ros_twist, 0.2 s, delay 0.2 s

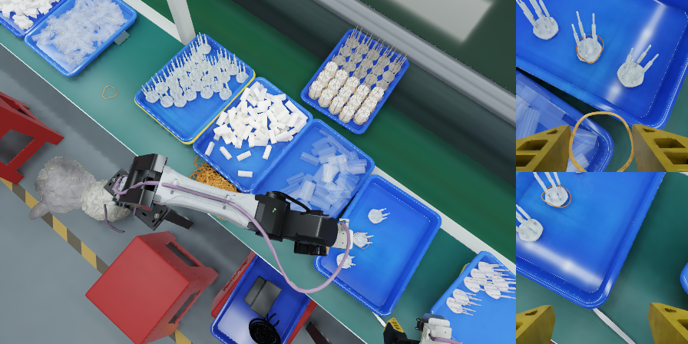R 189 -361 161, 56 32 -76, 50 -87 0, 62. L 235 -97 149, 31 -55 -78, -86 -51 2, 41. Camera 92 3 947, 21 16 -96, 62 -78 0

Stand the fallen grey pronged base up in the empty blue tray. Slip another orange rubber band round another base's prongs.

right_twist: {linear: {x: -0.002, y: 0.000, z: -0.003}, angular: {x: -0.01, y: 0.01, z: -0.02}}
right_gripper: {position: 0.062}
left_twist: {linear: {x: 0.011, y: -0.096, z: -0.016}, angular: {x: -0.04, y: -0.03, z: -0.09}}
left_gripper: {position: 0.038}
